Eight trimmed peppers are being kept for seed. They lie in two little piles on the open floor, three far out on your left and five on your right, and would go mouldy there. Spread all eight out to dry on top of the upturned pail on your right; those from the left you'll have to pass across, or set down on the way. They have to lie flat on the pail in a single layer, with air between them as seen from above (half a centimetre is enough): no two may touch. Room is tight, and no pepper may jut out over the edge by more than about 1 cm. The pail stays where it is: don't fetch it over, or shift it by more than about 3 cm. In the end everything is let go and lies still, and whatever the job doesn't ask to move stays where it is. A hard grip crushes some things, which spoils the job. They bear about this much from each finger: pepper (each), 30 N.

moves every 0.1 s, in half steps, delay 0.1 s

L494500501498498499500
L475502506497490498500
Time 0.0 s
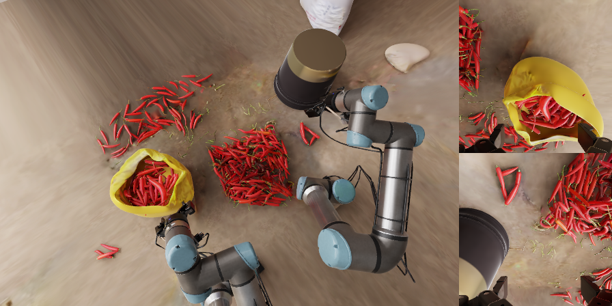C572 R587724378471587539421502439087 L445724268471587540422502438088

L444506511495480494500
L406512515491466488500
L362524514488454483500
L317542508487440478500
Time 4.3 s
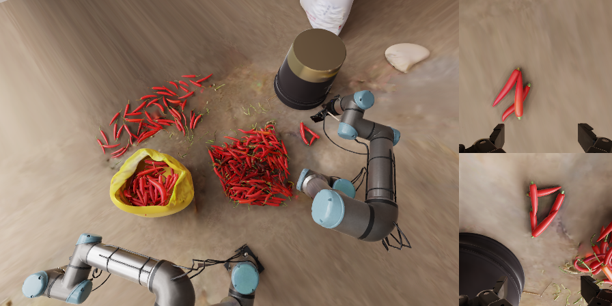C572 R614777395475592529429503430087 L338794208500600500535500406088

R568684459491486498500
R549640462494490498500
R533598470496492499500
R520560480
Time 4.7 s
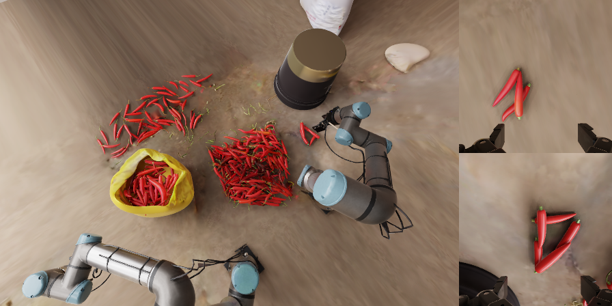C572 R622799391475594524433501426087 L338794208500600500535500406088

R511534488
R505516494
R502508497
R501504498
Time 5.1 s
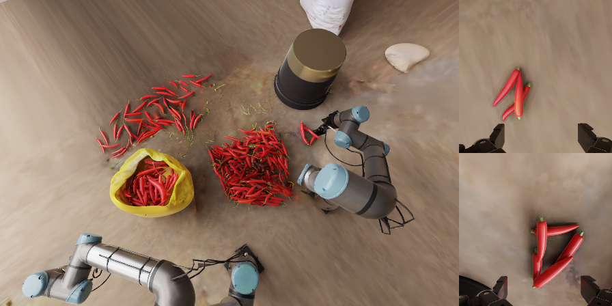C572 R624805389474594523434500425087 L338794208500600500535500406088

hold
hold
hold
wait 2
R505508496502502501460 L499510504501500498460
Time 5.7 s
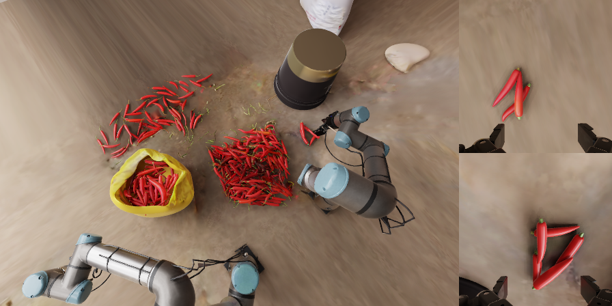C572 R624805389474594522434500425087 L338794208500600500535500406088

R508518493505502504460 L498520509501500498460
R510526490505502506460 L495528514502500497460
R511532488507500508490 L494536518
R511534486507500508462 L493540520501502496460
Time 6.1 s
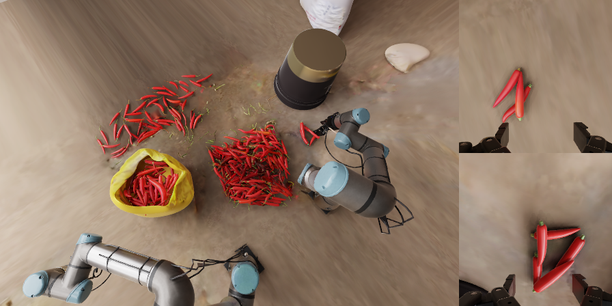C572 R625807388473593524434500425063 L337795208501600500535500406072

R511536486507500508478 L493540520501502496470
R511536486507500508486 L492542521501502496484
R511536486507500508486 L492542521501502496487
R508528489505500506500 L492542521501502496491
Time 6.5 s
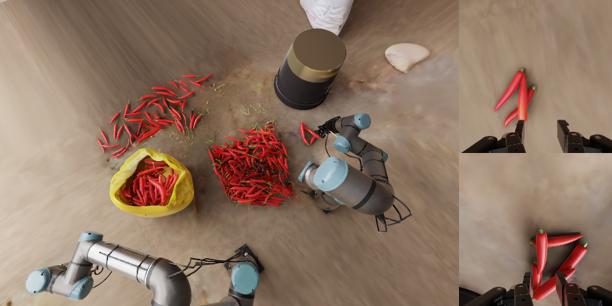C572 R626811386471592526434500425033 L337800211503600501534500406040

R506520492 L490542520
R504512495 L494532515
R501506498 L494530515502500497500
L495528514
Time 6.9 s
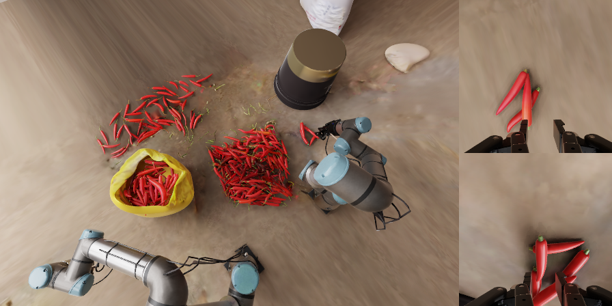C572 R627814385469591528434500425033 L336805213504600501533499406035

L495526514
L493526512
L493526512501500498500
L493524512
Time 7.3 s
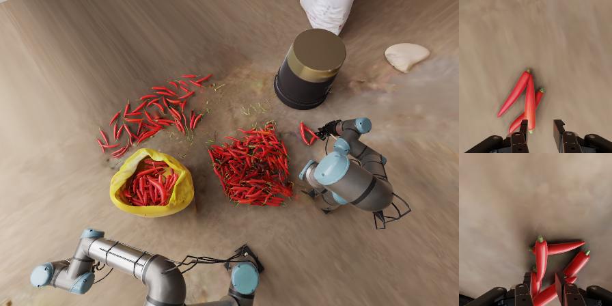C572 R627815385468591528434500425033 L336808214505600502533500406035

L494522511502502497500
L496520509
L496518509
L497518508
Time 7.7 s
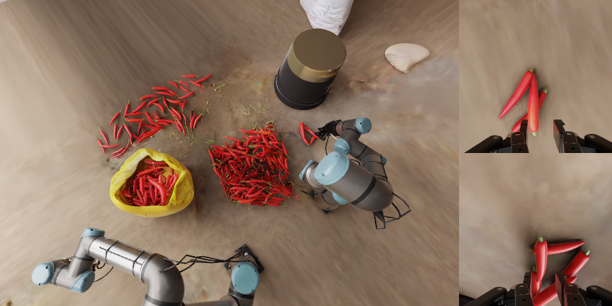C572 R627814385468591528434500425033 L335810215506600502533500406035

L497516508
L497516508
L497514508
L497512508500500497500
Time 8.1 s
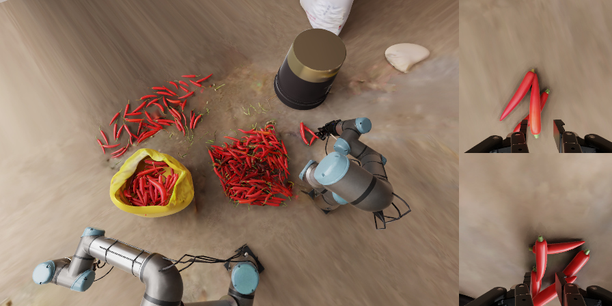C572 R627814385468591528434500425033 L335812216507600503533500406035

L498510506
L498510506
L498510506
L499510504
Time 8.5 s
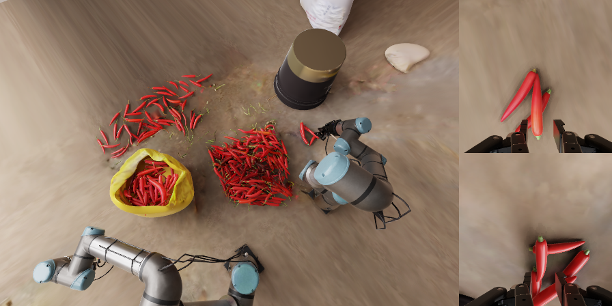C572 R627814385468591528434500425033 L334813217508600502533500406035

L498510503
L498510503
L496510505
L496508505
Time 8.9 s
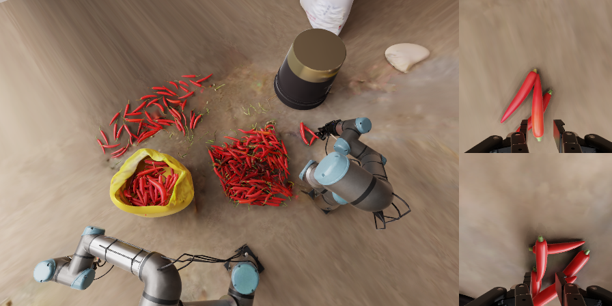C572 R627814385468591528434500425033 L334814217508600502533500406035

L498508506
L498508506
L498508506
L498508503
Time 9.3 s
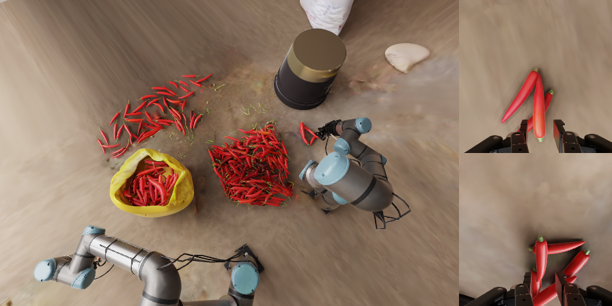C572 R627814385468591528434500425033 L334815218508600502533500406035

L498508503
L499506502
L499504502
hold
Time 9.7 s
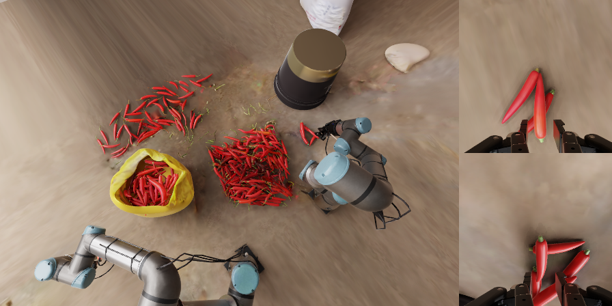C572 R627814385468591528434500425033 L334815218508600502533500406035

hold
R502510497 L509508504499500504500
R506520495 L518512506497502510500
R506530495 L525520506495502514500
R505538496 L528524506495502516500
R499542502 L522530504496502512500
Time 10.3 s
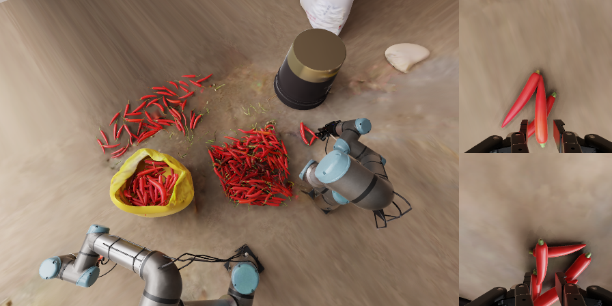C572 R628816385468591528434500425033 L336817219505600502532500405035

R494542505 L516536502497500508500
R490542507 L510540500
R486542509 L506542499
R486538509 L504540498
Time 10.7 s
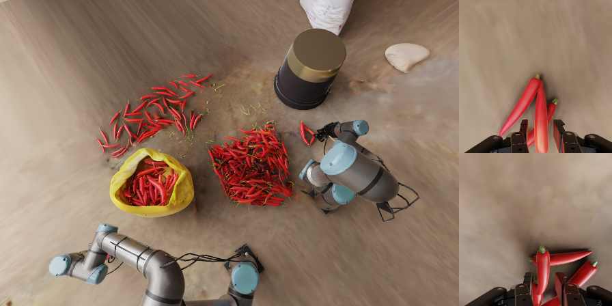C572 R628821385468591528434500425033 L338821219501600500532500405035

R488532509 L504538498
R491522506500500500484 L501526498499500502482
R495514504500500500484 L501516498499500502482
R496508502500500500484 L501510498499500502482
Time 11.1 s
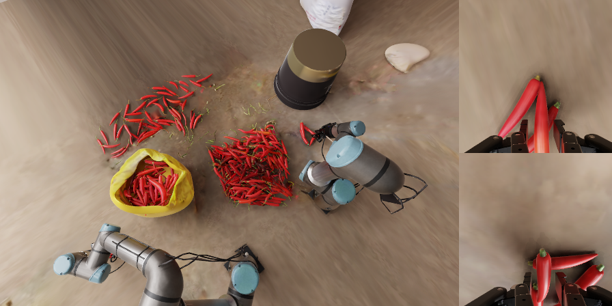C572 R626825386468591528434500425033 L338826219501600500532500405035

R497504500 L501504498
L501502498500500500490
hold
hold
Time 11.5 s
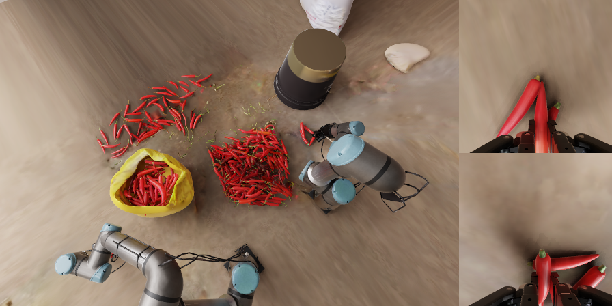C572 R626826386469591528434500425017 L338826219500600500532500405017

hold
hold
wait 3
R500490500 L500490500
R500480500 L500480500
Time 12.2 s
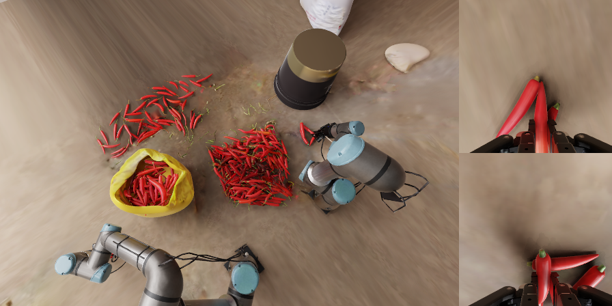C572 R626826386468591528434500425017 L338826219500600500532500405017

R502470501 L499470502
R503464502 L499462502
R503460502 L497458500
R503458500 L497456500
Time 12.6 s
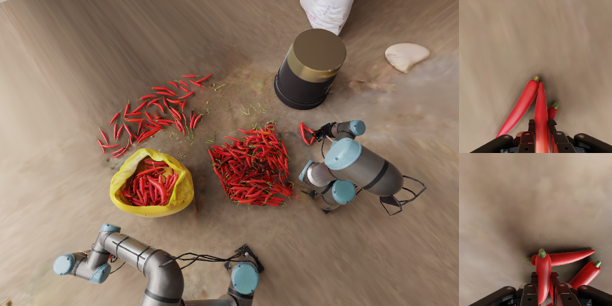C572 R626823386468591528434500425017 L338824219501600500532500405017

R506458499 L497456500
R508458496 L497454500
R512460494 L499454502
R514462491 L499454502
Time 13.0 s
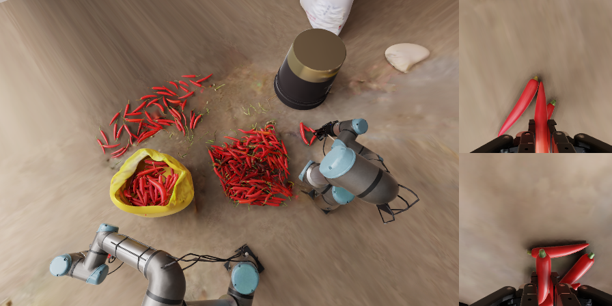C572 R626818386468591528434500425017 L338819219501600500532500405017

R518464489 L499454502
R520464487 L499456502
R516472489 L499464502
R512480494 L497474500
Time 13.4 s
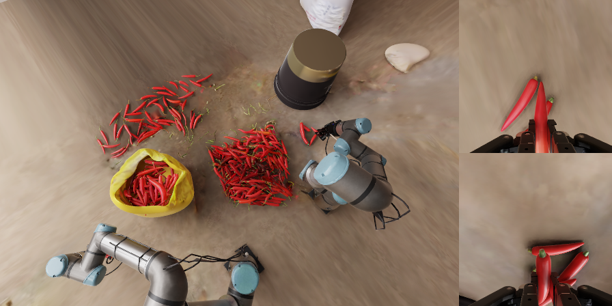C572 R628814384468591528434500425017 L338815219501600500532500405017

R508488496 L497484500
R506494499 L497490500
R504496501 L497492500
R503496502 L499494502
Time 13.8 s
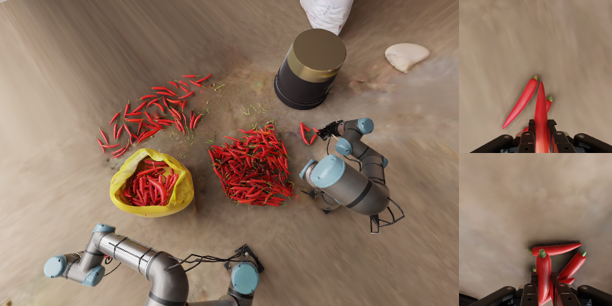C572 R629813383468591528434500425017 L338813219501600500532500405017

R502498501 L499494502
R502498501 L499496502
hold
hold
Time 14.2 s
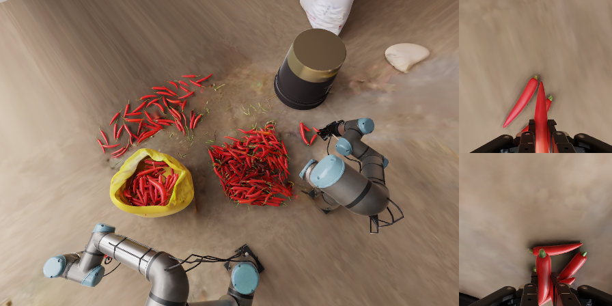C572 R629812384468591528434500425017 L338812219500600500532500405017

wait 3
R502492507
R509470524498502499500
R519434552498506499500
R525390581498510499500
R527346608497514498500
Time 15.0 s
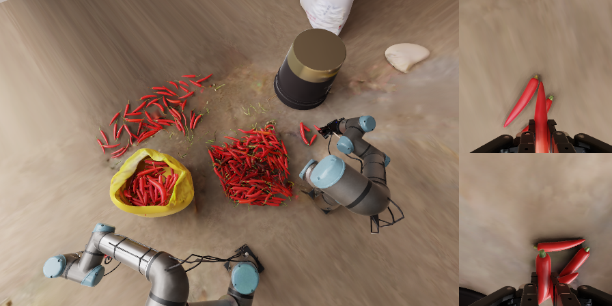C572 R630809386469591528433500426017 L338812219500600500532500405017

R523304627498518499500
R511270636498520499500
R504314605498516499500
R489298602500518500500
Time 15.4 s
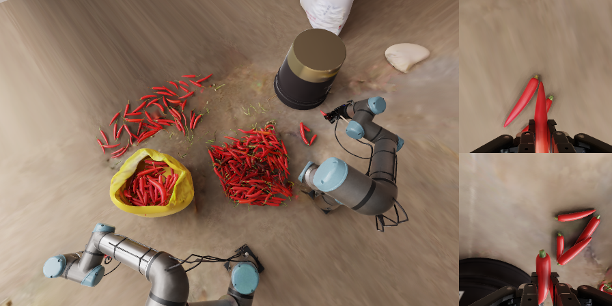C572 R633787401472591530428500430017 L338812219500600500532500405017

R478290593500518500500
R466276589500518500500
R457278578502518501500
R456302562502516501500
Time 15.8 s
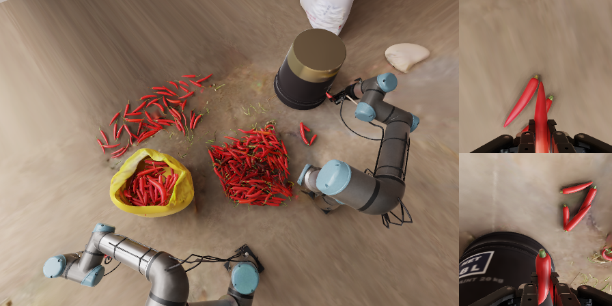C572 R631762413474591532423500436017 L338812219500600500532500405017

R462348541502512501500
R474400525502508501500
R483442512
R491472506
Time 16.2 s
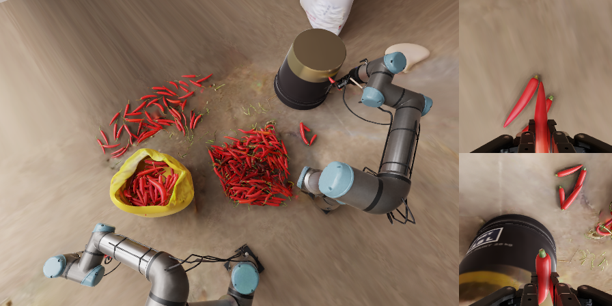C572 R627742419475591534420501440017 L338812219500600500532500405017

R496488502
R499496502
hold
hold
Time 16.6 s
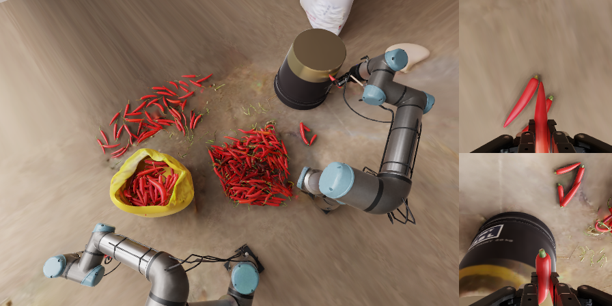C572 R626740419475590535419501441017 L338812219500600500532500405017

hold
R501498508
R505486534498504499500
R511470573498508499500
R515454621498512499500
R516442669500516500500
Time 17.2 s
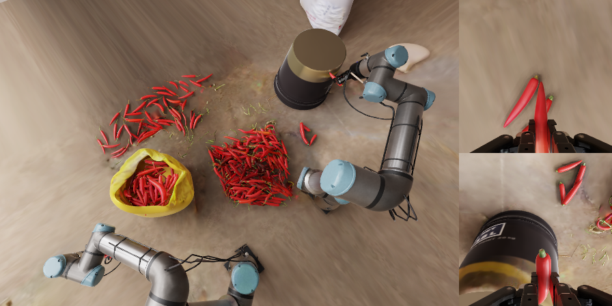C572 R627738423476591534419500442017 L338812219500600500532500405017

R513440710500520500500
R506446739500522500500
R494458758502524501500
R492474701502518501500
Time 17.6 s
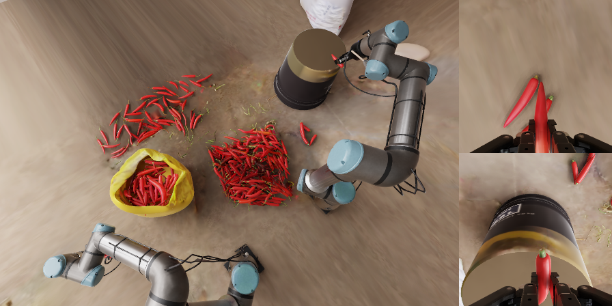C572 R629731446479591536414500448017 L338812219500600500532500405017

R482486698502518501500
R473500690503518502500
R467508685504518501500
R464514668503518502500
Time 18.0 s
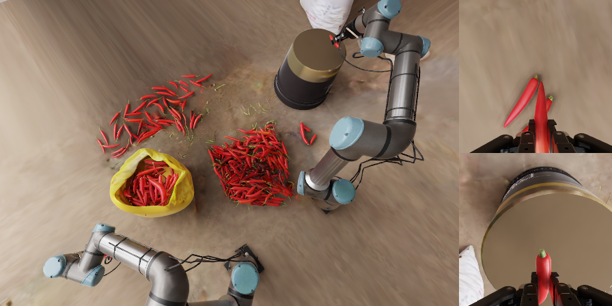C572 R627729471481591538410500456017 L338812219500600500532500405017

R469514629503514502500
R478512586502510501500
R487508550
R492506527
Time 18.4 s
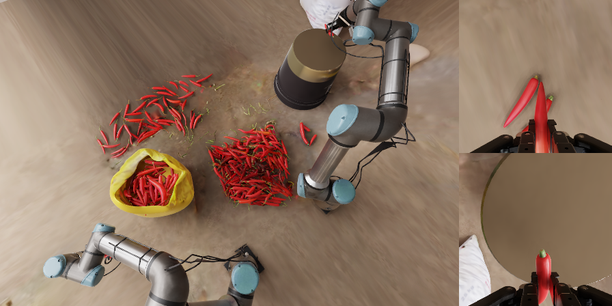C572 R623730488483590540408500461017 L338812219500600500532500405017

R498502513
R498502506
hold
hold
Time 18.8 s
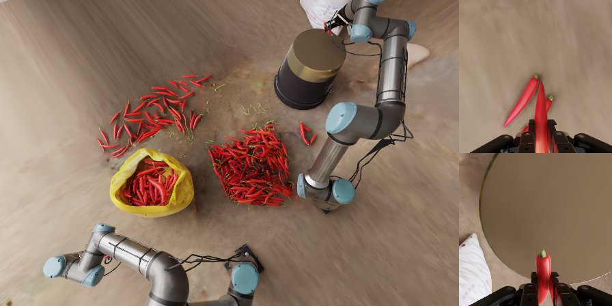C572 R622730490483590540407500462017 L338812219500600500532500405017

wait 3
L511494506500504500500
L542476521500516500500
L589450541498532499500
L643424562498552499500
L702406574497572498500
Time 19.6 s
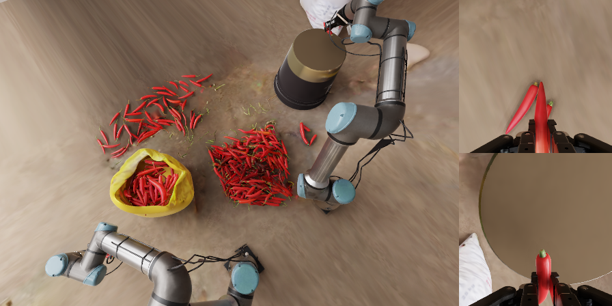C572 R622731491484590540407500462017 L343809221500600500527500404017

L755402570495588496500
L710426552497572498500
L736436539496578499500
L753452519496584499500
